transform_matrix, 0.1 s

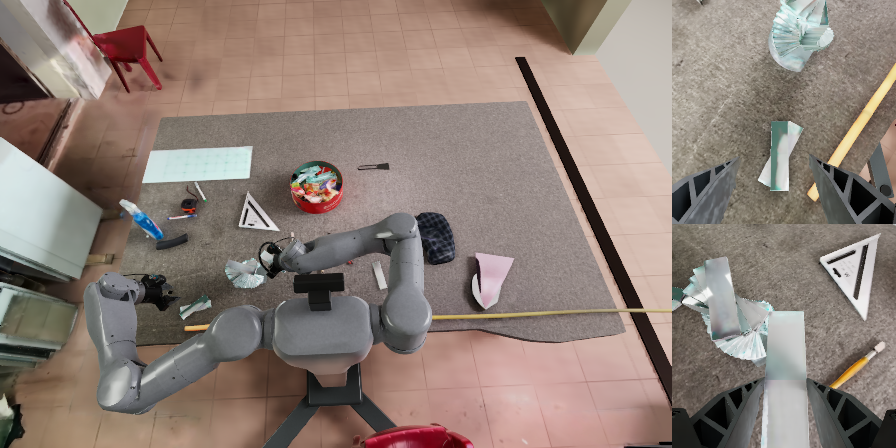R 316 183 183, 34 44 -83, 80 -60 1, 30. L 213 534 181, 28 -32 -90, -77 -63 -1, 50. Camera -194 -40 1360, 49 0 -87, -5 -100 -2
right matrix: 0.494 0.800 0.340 0.316 0.665 -0.600 0.445 0.183 0.560 0.006 -0.829 0.183; gripper: 0.030
left matrix: 0.572 -0.773 0.276 0.213 -0.701 -0.635 -0.325 0.534 0.426 -0.008 -0.905 0.181; gripper: 0.050

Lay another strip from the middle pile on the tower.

right matrix: 0.482 0.810 0.334 0.313 0.663 -0.586 0.465 0.257 0.573 -0.002 -0.820 0.190; gripper: 0.000
